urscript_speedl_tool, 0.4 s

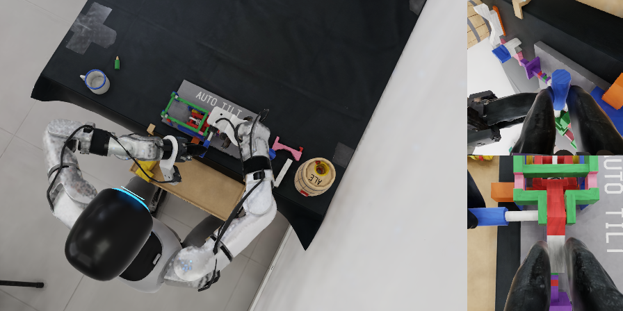R -22 1153 281, -45 86 23, 45 0 89, 14. L -84 1153 230, 76 64 11, -63 71 31, 13. Camera 1220, 0 98 19, 100 0 0

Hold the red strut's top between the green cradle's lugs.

speedl(in_tool([0.000, 0.000, 0.000, 0.04, -0.02, 0.02]), a=5) # right
rq_move(255) # right
speedl(in_tool([0.005, 0.000, -0.005, 0.01, 0.09, 0.00]), a=5) # left
rq_move(255) # left
